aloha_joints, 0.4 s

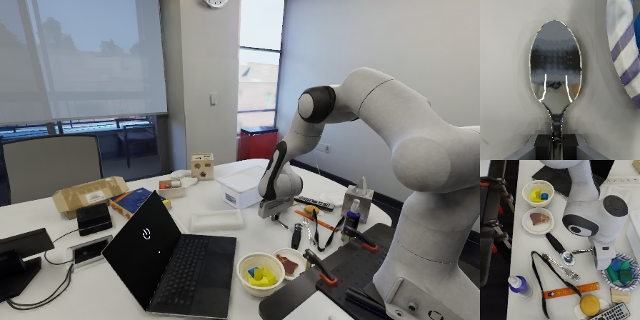R joints -15 65 -1 -99 4 164 26, 568 -170 16, -1 0 -100, 0 -100 0, 9. Camera -84 572 651, 74 -58 -34, -61 -79 3
[-0.262, 1.142, -0.021, -1.722, 0.062, 2.859, 0.456, 0.12]

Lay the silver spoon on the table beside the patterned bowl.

[-0.262, 1.142, -0.021, -1.721, 0.062, 2.856, 0.456, 0.30]
